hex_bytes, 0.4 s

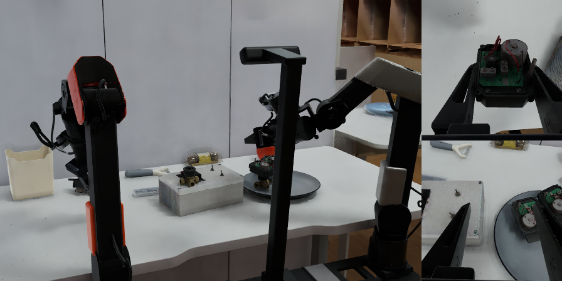R 121 356 1317, -48 34 81, 86 0 51, 63. L -268 429 1182, 14 92 38, 63 -38 68, 51. Camera 528, 0 26 96, 100 0 0

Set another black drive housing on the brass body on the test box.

80080080080080080053D886982896745A00AE296A
